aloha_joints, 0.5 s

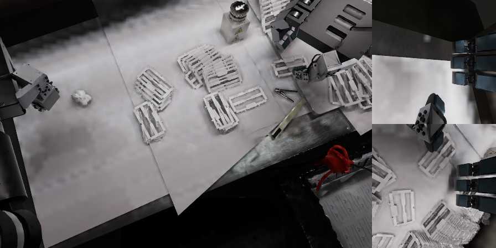R joints 135 -49 -137 -59 -45 -17 76, 603 -216 42, 9 -19 -98, -99 -14 -6, 58, tips -111 -60 135, -120 -125 135, -94 -143 136, -71 -162 129. L joints -102 -54 -43 111 59 -95 117, 488 363 120, -9 17 -98, 45 89 12, 43, tips -109 64 133, -109 113 132, -84 131 132, -61 150 125. Camera 288 57 547, 29 -1 -96, -2 -100 0
[-1.780, -0.951, -0.748, 1.942, 1.036, -1.663, 2.047, 0.37, -0.109, 0.064, 0.133, -0.109, 0.113, 0.132, -0.084, 0.131, 0.132, -0.061, 0.150, 0.125, 2.348, -0.850, -2.384, -1.035, -0.786, -0.297, 1.328, 0.51, -0.111, -0.060, 0.135, -0.120, -0.125, 0.135, -0.094, -0.143, 0.136, -0.071, -0.162, 0.129]

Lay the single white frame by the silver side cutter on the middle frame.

[-1.780, -0.951, -0.748, 1.942, 1.036, -1.663, 2.047, 0.37, -0.109, 0.063, 0.133, -0.109, 0.114, 0.132, -0.084, 0.131, 0.132, -0.061, 0.150, 0.125, 2.337, -0.861, -2.362, -1.031, -0.777, -0.336, 1.279, 0.50, -0.111, -0.060, 0.135, -0.120, -0.125, 0.135, -0.094, -0.143, 0.136, -0.070, -0.162, 0.129]
